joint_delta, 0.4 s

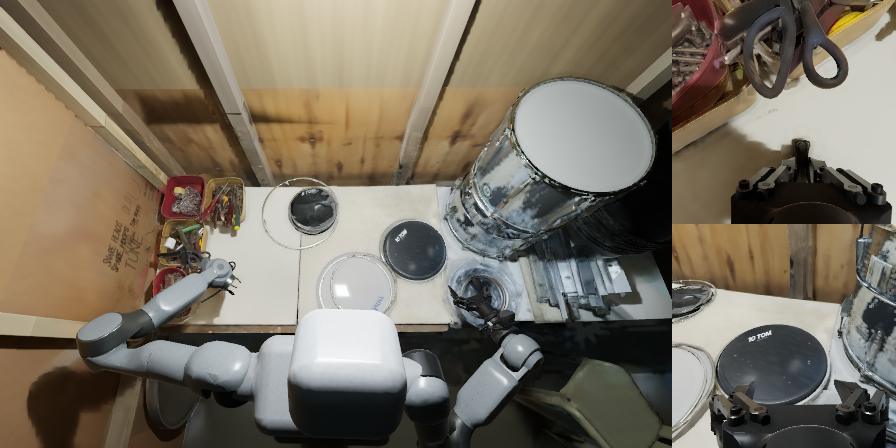R joints 83 -75 -87 116 3 -30 -78, 297 -449 183, 75 31 -59, 37 -93 -2, 89. L joints 8 -11 64 -107 -142 -12 -57, 341 451 14, 19 28 -94, 83 -55 1, 17. Camera 59 -26 1381, 35 2 -94, 3 -100 -1

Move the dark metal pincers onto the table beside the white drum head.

L485523490464498503476483
